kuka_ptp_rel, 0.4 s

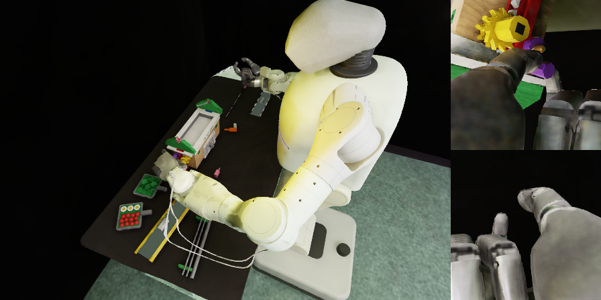R joints -9 -35 90 105 43 0 6, 463 -398 243, 70 -33 63, -70 -49 52, 23, tips -31 -81 198, -27 -108 197, -15 -76 100, 4 -80 92, 22 -87 79. L joints 50 -55 25 78 -97 -12 10, 547 207 117, 26 -63 -73, 95 3 31, 12, tips -30 94 190, -30 113 190, -12 79 98, 5 80 91, 24 86 80. Camera 148 690 863, 22 -61 -76, -94 -34 0

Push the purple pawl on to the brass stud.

R: GRIP(25.7)
L: PTP_REL {A1 -1.43, A2 -0.04, A3 0.13, A4 0.13, A5 -1.72, A6 -5.05, A7 0.23}
L: GRIP(0.0)
